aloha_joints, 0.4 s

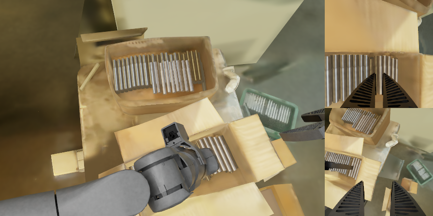R joints 51 -78 -106 -99 71 -69 32, 498 -355 922, 14 28 -95, 50 -85 -17, 71. L joints -19 21 101 -95 -158 -8 48, 463 -168 775, 17 -41 -90, 27 -86 44, 16. Base. Camera 375 -15 1508, 31 -6 -95, -10 -99 3
[-0.332, 0.360, 1.764, -1.661, -2.758, -0.144, 0.842, 0.14, 0.898, -1.366, -1.848, -1.723, 1.234, -1.200, 0.555, 0.59, 0.000, 0.000, 0.000]

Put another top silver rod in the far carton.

[-0.333, 0.353, 1.769, -1.661, -2.751, -0.159, 0.843, 0.03, 0.898, -1.366, -1.848, -1.723, 1.234, -1.200, 0.555, 0.60, 0.000, 0.000, 0.000]
